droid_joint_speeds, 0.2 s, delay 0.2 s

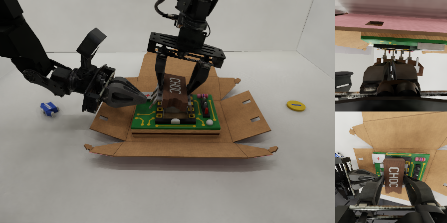R joints 39 17 25 14 39 30, 286 -11 94, 3 24 -97, 0 -97 -24, 52. L joints -6 35 46 -92 70 166, 267 71 74, -1 -94 -34, 100 1 -5, 0. Camera -110 -3 320, 80 2 -60, 2 -100 -1

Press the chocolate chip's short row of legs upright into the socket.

[-0.03, -0.03, 0.04, 0.01, -0.01, -0.04, 0.55, -0.09, 0.05, -0.03, -0.10, -0.01, 0.02, 1.00]
